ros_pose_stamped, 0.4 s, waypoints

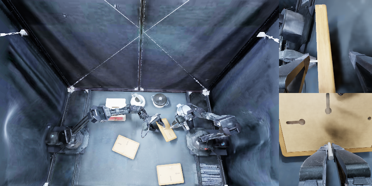R 101 -260 45, -29 70 -65, 91 41 3, 5. L 79 -166 72, -53 -74 -40, -27 60 -76, 64. Camera -215 15 1235, 45 -2 -89, 1 -100 2
right_pose: {position: {x: 0.1009, y: -0.2599, z: 0.0450}, orientation: {x: -0.491, y: -0.765, z: -0.237, w: 0.344}}
right_gripper: {position: 0.0049}
left_pose: {position: {x: 0.0790, y: -0.1663, z: 0.0719}, orientation: {x: -0.009, y: -0.838, z: 0.447, w: 0.313}}
left_gripper: {position: 0.0637}

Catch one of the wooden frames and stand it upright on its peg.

right_pose: {position: {x: 0.1006, y: -0.2682, z: 0.0385}, orientation: {x: -0.494, y: -0.765, z: -0.227, w: 0.344}}
right_gripper: {position: 0.0000}
left_pose: {position: {x: 0.0796, y: -0.1794, z: 0.0716}, orientation: {x: -0.013, y: -0.837, z: 0.448, w: 0.314}}
left_gripper: {position: 0.0641}
